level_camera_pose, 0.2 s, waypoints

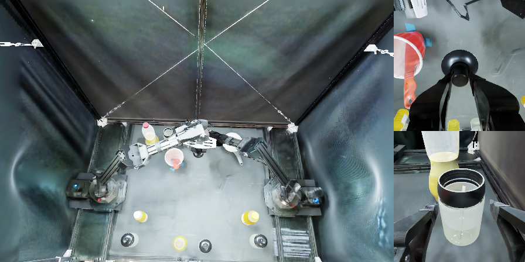R -126 1180 551, -99 13 7, 7 -1 100, 67. L 28 1050 395, -2 100 -1, 99 2 -11, 22. Camera 1250, 2 90 44, 100 -2 0
R469795388401513507507499600067 L507763349498600499599502489022

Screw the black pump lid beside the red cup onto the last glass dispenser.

R468798386401515506506500600047 L507763349498600499599502490000
